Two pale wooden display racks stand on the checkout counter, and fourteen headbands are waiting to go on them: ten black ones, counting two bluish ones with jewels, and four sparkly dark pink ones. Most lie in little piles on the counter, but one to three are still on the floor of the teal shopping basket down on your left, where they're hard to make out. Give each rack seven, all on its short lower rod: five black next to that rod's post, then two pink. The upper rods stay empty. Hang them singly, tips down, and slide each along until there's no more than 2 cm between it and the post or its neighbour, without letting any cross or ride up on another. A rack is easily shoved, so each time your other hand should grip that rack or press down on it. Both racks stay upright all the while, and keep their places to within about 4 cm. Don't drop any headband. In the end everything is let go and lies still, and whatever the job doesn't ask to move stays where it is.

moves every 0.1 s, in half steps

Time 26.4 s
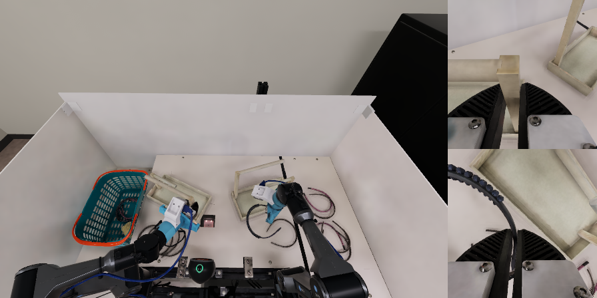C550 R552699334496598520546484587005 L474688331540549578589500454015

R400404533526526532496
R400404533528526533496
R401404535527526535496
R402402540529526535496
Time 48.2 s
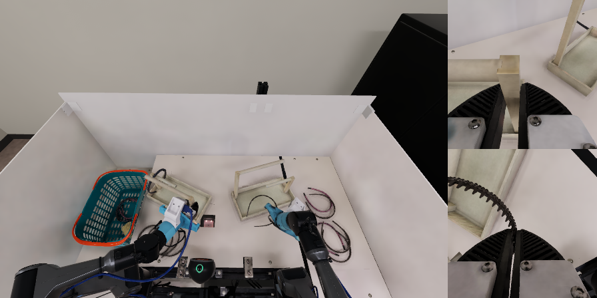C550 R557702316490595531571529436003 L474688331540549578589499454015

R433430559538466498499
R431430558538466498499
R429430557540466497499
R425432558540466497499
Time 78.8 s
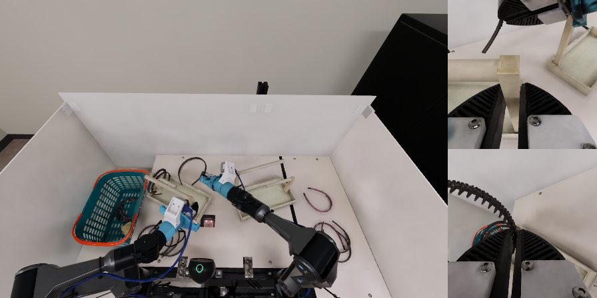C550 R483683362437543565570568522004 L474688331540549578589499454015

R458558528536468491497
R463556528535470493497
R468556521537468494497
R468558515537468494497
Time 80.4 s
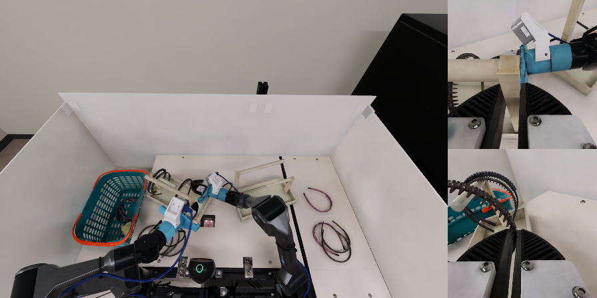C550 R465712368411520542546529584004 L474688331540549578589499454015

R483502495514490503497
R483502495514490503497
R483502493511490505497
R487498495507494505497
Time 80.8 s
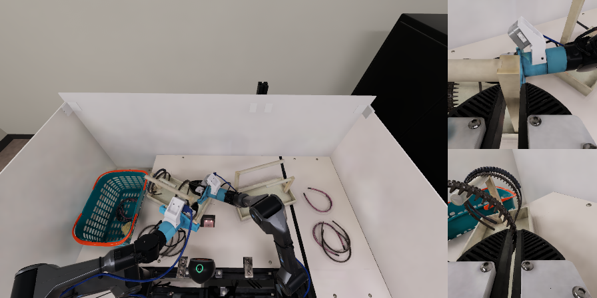C550 R463713368410519539543524587004 L474688331540549578589499454015

R491494494505496504497
R495492496505498504497
R495492496504498506497
R495494496504498506497
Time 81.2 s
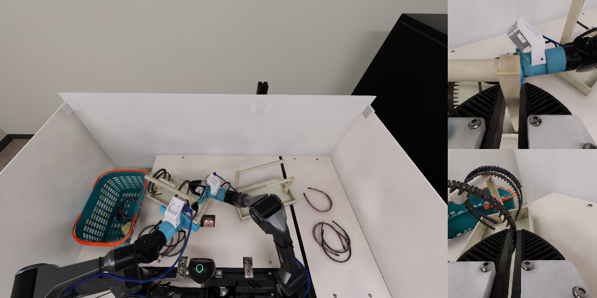C550 R463713368410518539542524588004 L474688331540549578589499454015

R495492496502498505497
R497494497
hold
hold
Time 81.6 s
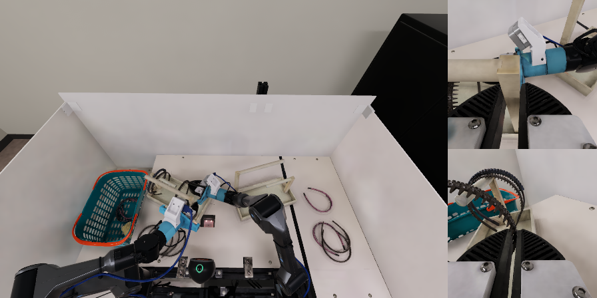C550 R463712368409517538541524588004 L474688331540549578589499454015

hold
hold
hold
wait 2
R492504503501504492497
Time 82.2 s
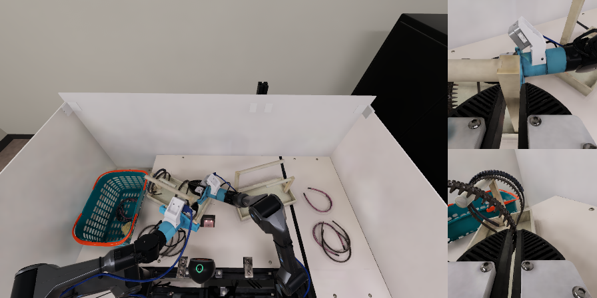C550 R463712368409516538541524588004 L474688331540549578589499454015

R484504508502510486497
R472506515502510486497
R464498520502508490497
R462494524502504496497
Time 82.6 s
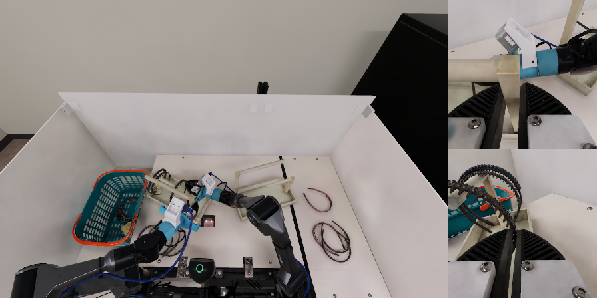C550 R458713370412521542546520586004 L474688331540549578589499454015

R462502525
R462510524
R461510521
R461506521
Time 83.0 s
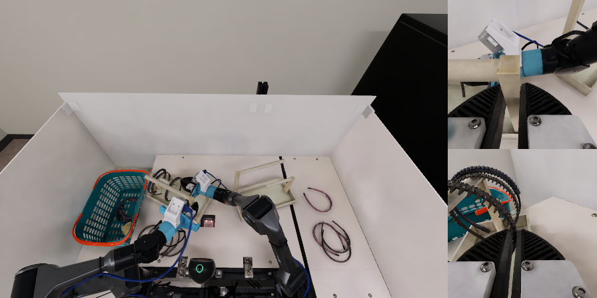C550 R452713373412521542546519587004 L474688331540549578589499454015

R461502521
R463500522
R464500520
R468502515
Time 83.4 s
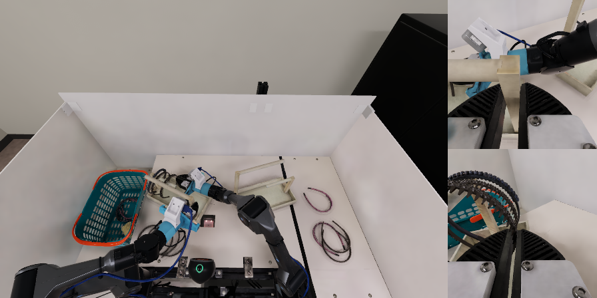C550 R446713377412521543547520586004 L474688331540549578589499454015

R469504511
R474504511
R477506510
R479508509
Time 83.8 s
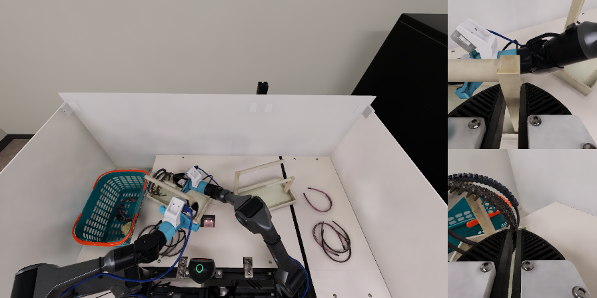C550 R441713379412521543547520586004 L474688331540549578589499454015

R480510507
R486508503
R488506502
R488506504
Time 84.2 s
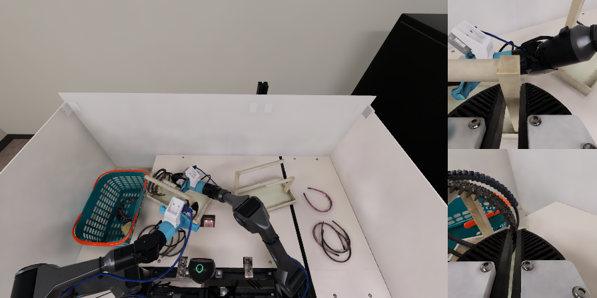C550 R439714380412521543547520586004 L474688331540549578589499454015

R488504504
R488504504
R488504504
R488502504
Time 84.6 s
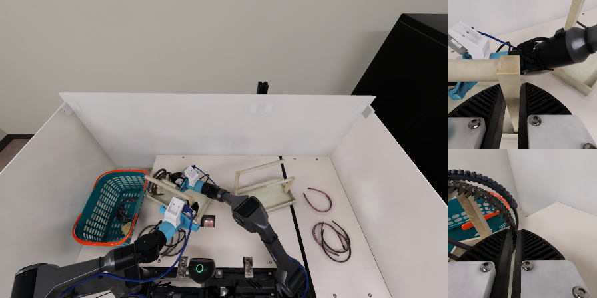C550 R438715381412521543547520586004 L474688331540549578589499454015

R491502501
R494502500
R496502498499500497514
R496502498499500497512
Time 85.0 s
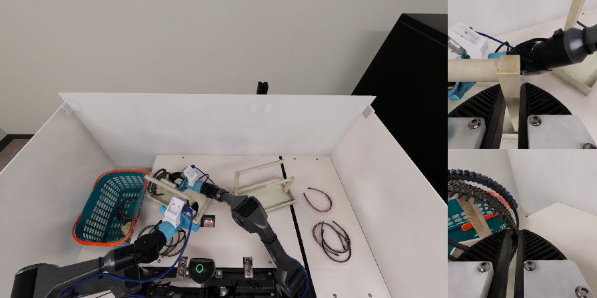C550 R437715381412521543547520586010 L474688331540549578589499454015

R498500499499500497508
hold
hold
hold
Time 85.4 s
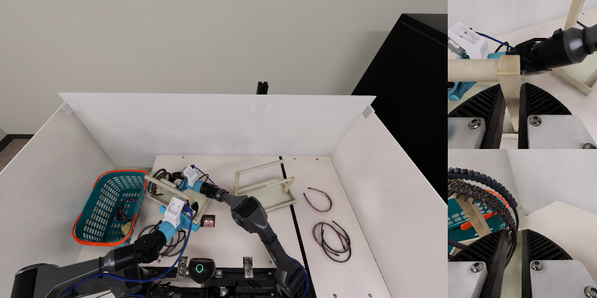C550 R437716381413522543547521586014 L474688331540549578589499454015

hold
hold
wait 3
R516498492 L500500500500500500521
R530498484 L500500500500500500521
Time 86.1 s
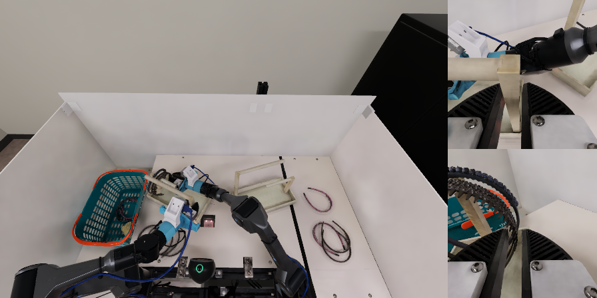C550 R438715380413523543547520586014 L474688331541549577589496455026

R546498478503500499506 L499500502501500503516
R552498478502500501506 L494498504507502509500
R565488488500506500500 L483486489507502509500
R576478494500512500500 L472476473507502509500
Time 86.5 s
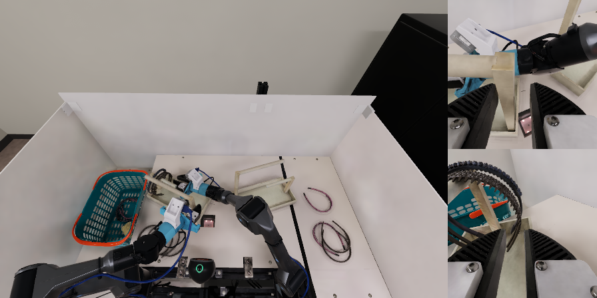C550 R445715376413525543548519586020 L475688329543549576589495454034

R578460499499520497500 L466476471505500509500
R577446501498524495500 L467482476501496507500
R570448503497526492500 L473486482500496504500
R566448501494526489500 L472488489500494504500
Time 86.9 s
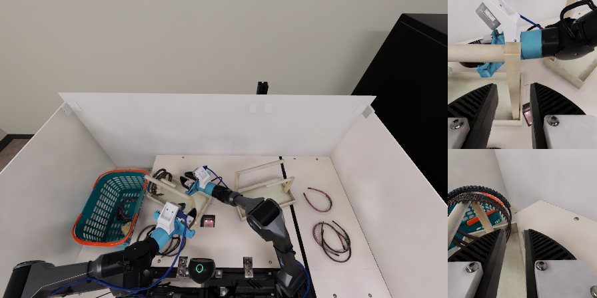C550 R457704375419527553558518579020 L470686324541550577589497454034

R565450499493524486500 L472490495498492504500
R566450497491524485500 L468492500498490504500
R560448490491520485500 L460496503497486503484
R558448485491520485500 L453498504495484502484
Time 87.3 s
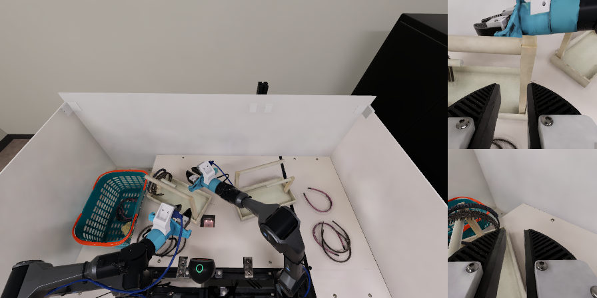C550 R467692375429534561569515571020 L466686324537552577591496459024

R552456483490518487500 L452498506495484502491
R552460474488516487500 L442504511493480501500
R552462467486516486500 L431508515488474502500
R549468466488514487500 L431510515488474502500
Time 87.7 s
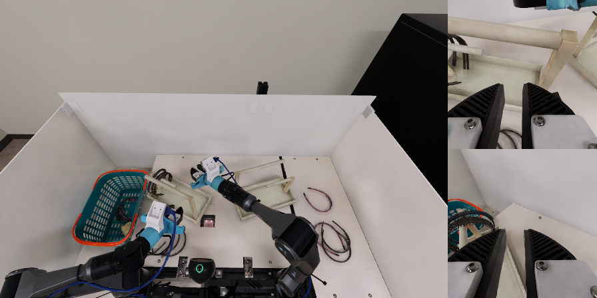C550 R474681371437541566576514564020 L457688325527556578596493471019

R550472458489512485500 L427512514488472504500
R552474448490510483500 L427512515487472501500
R550482447490508483500 L429512514488472502500
R550492441489506485500 L434512514489474500500
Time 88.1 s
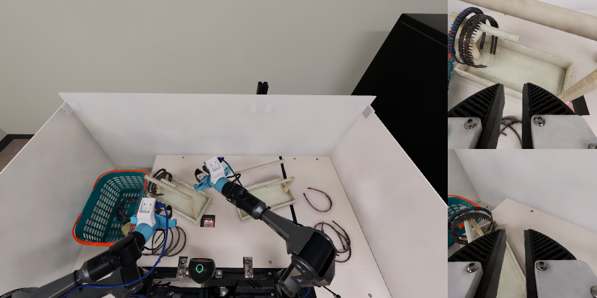C550 R482673363444547568580510559020 L444691328512563576599493490019

R552500437489506485500 L438510514490474498500
R550504436489504485500 L443508513490476498500
R552506435489504485500 L445510512490478498500
R555508434489504485500 L445510512490478498500
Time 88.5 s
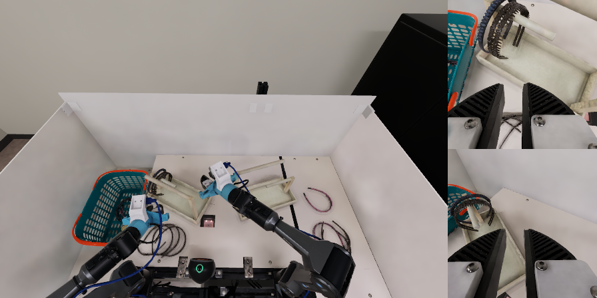C550 R490670353449554567582507557020 L433694329501569573599491508019

R558510431486504486500 L445510514492476499500
R541514452489502489500 L465502512496486498500
R541516452489502489500 L464506513494486500500
R547518444490502487500 L455510516492482499500
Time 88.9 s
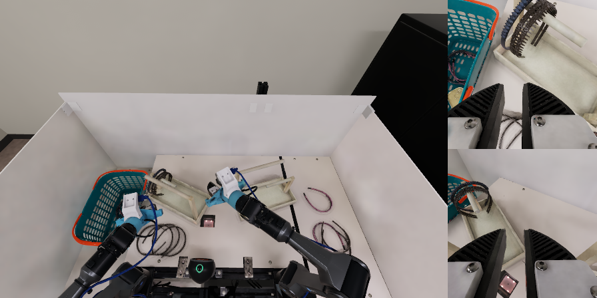C550 R497668344453559566583505555020 L425696330493572569597489521019

R556518432488502487500 L443516518490478498500
R540518454491502490500 L464510513494486500500
R544518455491500490500 L462510515494486500500
R549520449490500487500 L453512515492482499500
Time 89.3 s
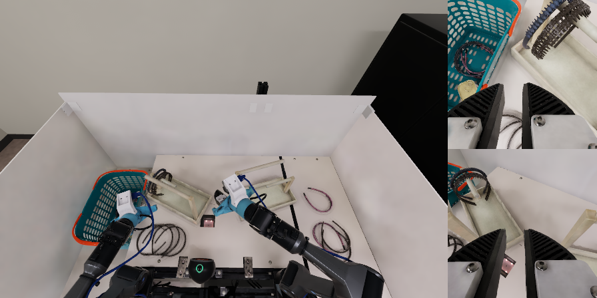C550 R505668335456563564584504554020 L417700331485576564593489534019

R559520435488500487500 L437518517490478498500
R541520452489500489500 L457510515492486499500
R543520453489500489500 L455514514493486497500
R550522447490498487500 L446518515493484497500
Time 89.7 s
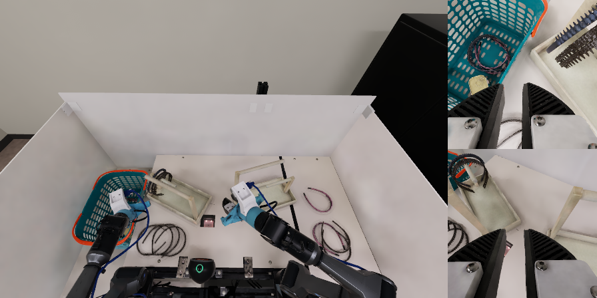C550 R512667327458567562584502554020 L408703332479580557588490546019

R559522435488498487500 L433526516491480496500
R542520455489500489500 L455516514493488497500
R522520477492500493500 L453522515493486495500
R507518492496500494500 L445532514491484494500
